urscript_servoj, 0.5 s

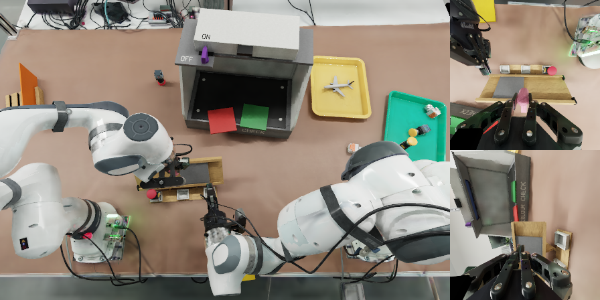R joints 88 31 16 -113 -82 99 -123, 97 82 154, 91 19 -37, -37 -1 -93, 2. L joints -75 -28 8 -159 6 131 103, 150 205 209, 1 -1 -100, -8 100 -1, 26. Camera -88 16 1042, 35 1 -94, 0 -100 -1
servoj([1.5374, 0.5436, 0.2809, -1.9757, -1.4247, 1.7271, -2.1468]) # right
rq_move(250) # right
servoj([-1.3087, -0.4926, 0.1466, -2.7751, 0.1121, 2.2941, 1.7952]) # left
rq_move(176) # left

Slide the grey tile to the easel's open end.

servoj([1.5734, 0.8574, 0.2741, -1.4412, -1.3346, 1.6467, -2.3968]) # right
servoj([-1.3120, -0.4711, 0.1501, -2.7907, 0.1066, 2.3200, 1.7958]) # left
rq_move(254) # left
